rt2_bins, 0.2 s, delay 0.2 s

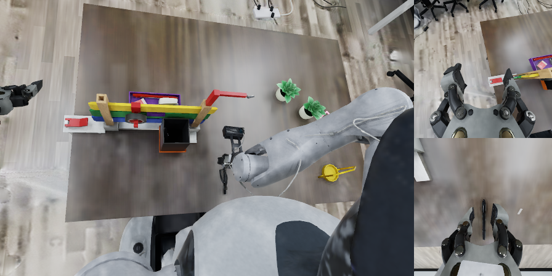R 270 -99 30, 27 -1 -96, -7 -100 0, 39. L 435 489 269, 81 -16 -56, -19 -98 0, 86. Camera 141 208 875, 24 -26 -94, -6 -96 26

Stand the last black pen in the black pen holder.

0 128 128 127 128 129 128 255 128 128 128 128 128 128 74
